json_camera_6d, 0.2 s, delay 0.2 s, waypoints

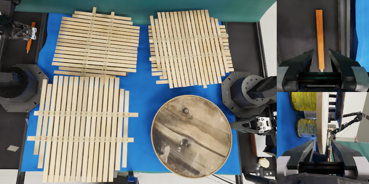R 359 128 697, -100 7 3, -4 -22 -97, 31. L -494 -250 810, 0 -9 100, 100 9 1, 29. Camera 791, 5 -23 -97
{"right": {"position": [0.359, 0.128, 0.697], "rotation": [0.060, 0.973, -0.223, -0.041, -0.221, -0.975], "gripper": 0.031}, "left": {"position": [-0.494, -0.250, 0.810], "rotation": [0.095, -0.992, -0.087, 0.996, 0.094, 0.012], "gripper": 0.029}}

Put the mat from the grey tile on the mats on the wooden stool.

{"right": {"position": [0.371, 0.090, 0.666], "rotation": [-0.125, 0.962, -0.242, 0.085, -0.233, -0.969], "gripper": 0.032}, "left": {"position": [-0.479, -0.254, 0.709], "rotation": [0.064, -0.992, -0.105, 0.992, 0.075, -0.106], "gripper": 0.030}}
